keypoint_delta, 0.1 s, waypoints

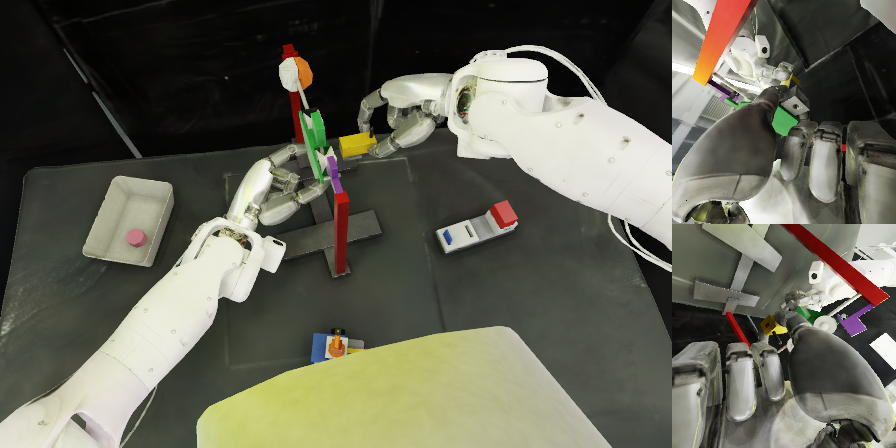R 53 565 399, -49 85 -19, 19 -11 -98, 21, tips -48 -81 197, -45 -110 197, -27 -77 97, -7 -79 92, 11 -86 82. L -22 593 367, 96 0 28, -28 8 96, 30, tips -49 74 196, -49 114 195, -27 78 98, -6 80 93, 13 86 84. Camera 800, 0 91 42, 100 0 0

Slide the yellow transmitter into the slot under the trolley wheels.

R490487493508500476502505517r500500500 L500500499509497472492502529t500500500i500500500r500500500
